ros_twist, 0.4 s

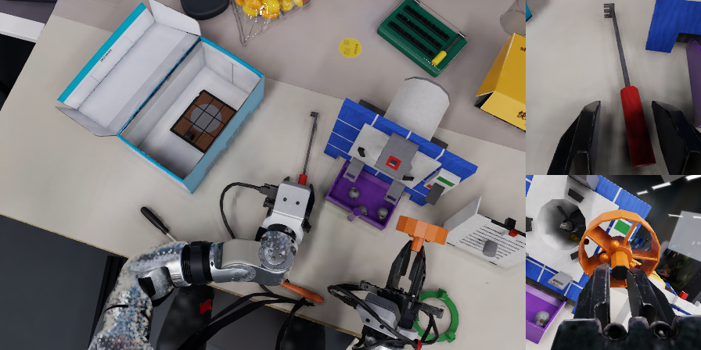R 295 -159 145, 97 7 23, -6 -85 52, 13. L 356 34 15, 88 6 -47, 6 -100 -1, 37. Camera 140 12 807, 25 11 -96, 39 -92 0

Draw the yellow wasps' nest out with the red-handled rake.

right_twist: {linear: {x: 0.000, y: 0.000, z: 0.000}, angular: {x: 0.00, y: 0.00, z: 0.00}}
right_gripper: {position: 0.000}
left_twist: {linear: {x: 0.001, y: 0.001, z: -0.003}, angular: {x: 0.01, y: 0.00, z: 0.04}}
left_gripper: {position: 0.000}
